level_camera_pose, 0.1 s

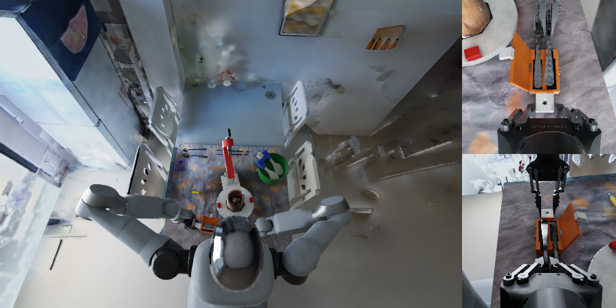R -25 1391 297, -72 68 12, 17 0 99, 10. L -159 1407 327, 40 91 -6, -16 1 -99, 30. Camera 1425, 2 87 50, 100 -2 0
R494848324428568512517500599010 L460852332540591494484501401030

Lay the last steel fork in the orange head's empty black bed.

R494848324428568512517500599000 L460852332540591494484501401000
